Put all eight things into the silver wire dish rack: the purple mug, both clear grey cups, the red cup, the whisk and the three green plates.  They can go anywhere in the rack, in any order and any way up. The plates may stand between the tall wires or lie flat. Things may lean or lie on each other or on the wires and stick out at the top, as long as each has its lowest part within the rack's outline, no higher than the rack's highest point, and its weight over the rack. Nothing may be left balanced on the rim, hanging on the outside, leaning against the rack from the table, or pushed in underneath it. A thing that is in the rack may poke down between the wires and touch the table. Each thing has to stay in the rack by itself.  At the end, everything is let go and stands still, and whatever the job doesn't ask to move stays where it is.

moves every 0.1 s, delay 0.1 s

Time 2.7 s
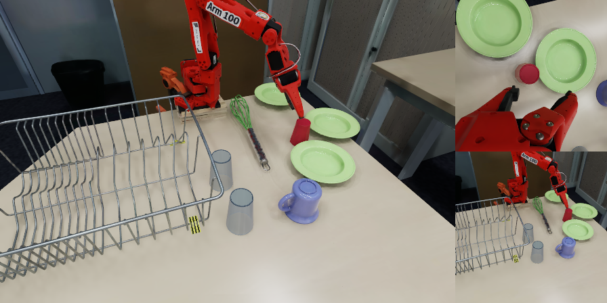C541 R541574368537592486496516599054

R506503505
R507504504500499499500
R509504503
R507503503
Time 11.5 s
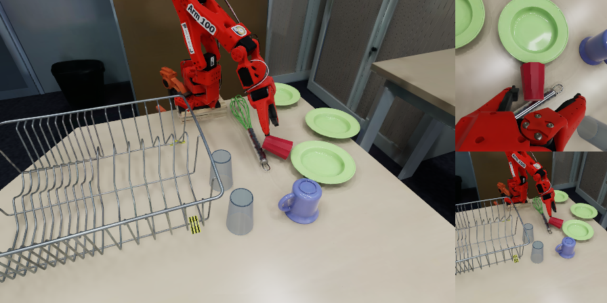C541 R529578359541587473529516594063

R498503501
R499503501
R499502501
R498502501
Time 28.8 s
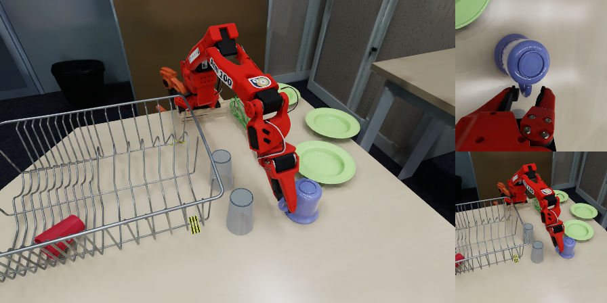C541 R529584315519592465472539588021

R499501498501501500484
R498502500501501500493
R497503501501501501495
R497503500501501501495
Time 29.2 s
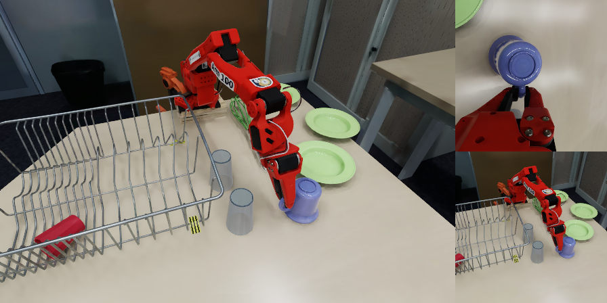C541 R529583314519592465472540587006

R498502500501501500495
R499489499499501500495
R499478498499501499495
R499484498
R500490496497501498495
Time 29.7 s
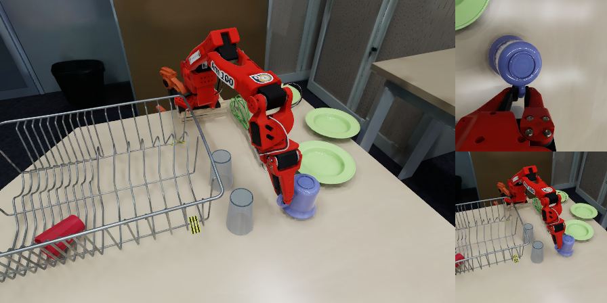C541 R529581315518593467472537588006

R498497499
R498497499
R498498499
R499498498
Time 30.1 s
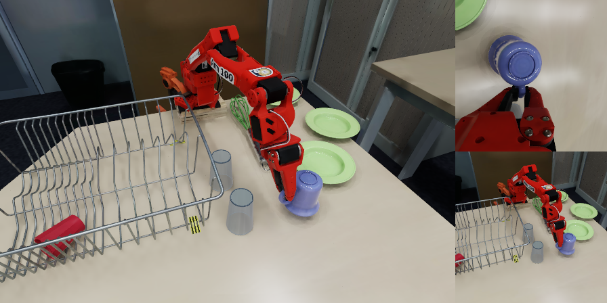C541 R529579315519592466472538588006

R499498498
R499498498
R499498498
R499498498
R499499498
R498499498
R499499499
R499499499
R499498498
R490492496500504499495
R482486495501508499495
R476476494500511498495
R472471495500513498495
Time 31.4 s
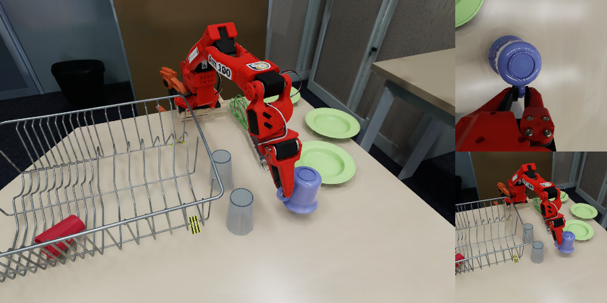C541 R526575314518592465475539589006

R467464495497514497495
R462461493495515497495
R462467493495515497495
R466476494496514497495
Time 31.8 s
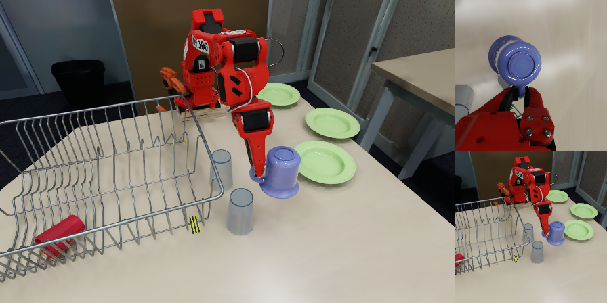C541 R514563313514591460491541591006

R467478495496513498495
R466480496496513498495
R463484497496513499495
R462487497497513500495
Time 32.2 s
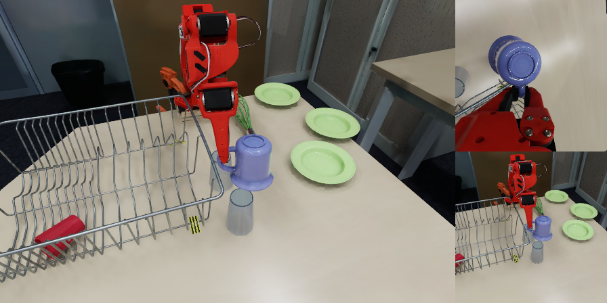C541 R502555311509588454506546589006

R461492498498512501495
R462496498499511501495
R461500500500511502495
R461505502502511501495
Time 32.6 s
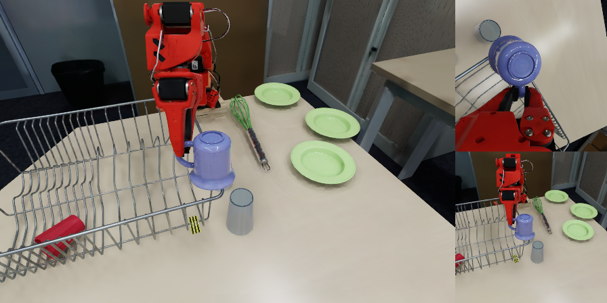C541 R488553310501588452519547586006

R461508503503511501495
R462511504504511501495
R463512505504511501495
R463514505504510501495
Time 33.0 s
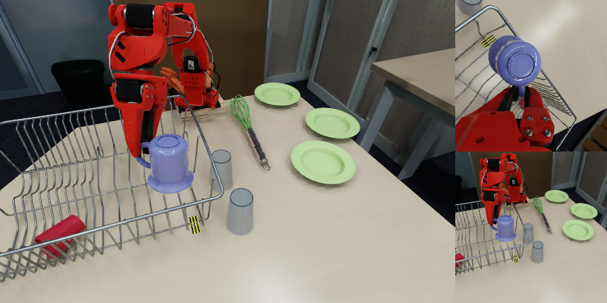C541 R474555312493589454530545584006

R464516505503510500495
R466518506503511500495
R469521506503510499495
R470524505503510499495
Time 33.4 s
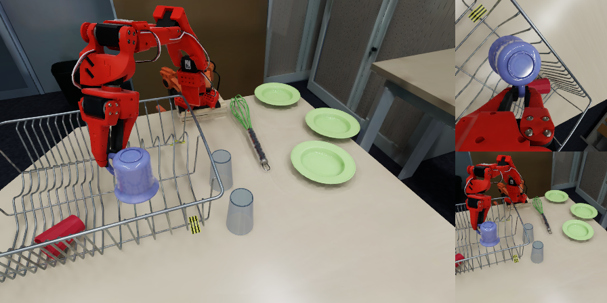C541 R461561313488591460540542582006

R472527505502510499495
R474526506501510499495
R483517505501507499495
R486514504501506499495
